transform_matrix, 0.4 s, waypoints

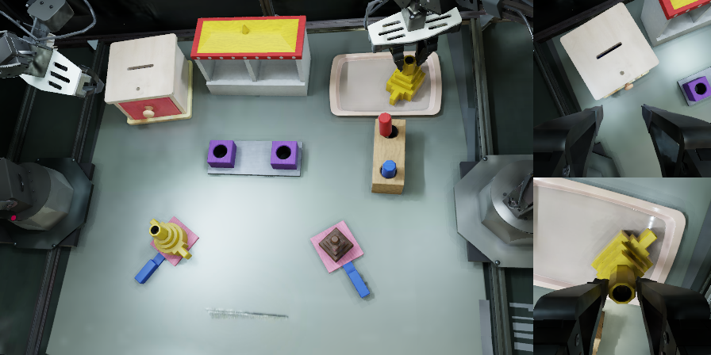R 269 -289 85, -1 -1 -100, 22 -97 1, 24. L 164 276 231, 39 -18 -90, -43 -90 0, 40. Camera -241 -192 854, 33 20 -92, 7 -98 -18
right matrix: 0.975 0.224 -0.011 0.269 0.223 -0.975 -0.009 -0.289 -0.012 0.007 -1.000 0.085; gripper: 0.024
left matrix: 0.817 -0.426 0.387 0.164 -0.387 -0.905 -0.179 0.276 0.426 -0.004 -0.904 0.231; gripper: 0.040

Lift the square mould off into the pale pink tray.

right matrix: 0.974 0.225 -0.011 0.269 0.225 -0.974 -0.008 -0.289 -0.013 0.005 -1.000 0.084; gripper: 0.044
left matrix: 0.818 -0.422 0.391 0.165 -0.381 -0.907 -0.182 0.276 0.431 0.000 -0.902 0.231
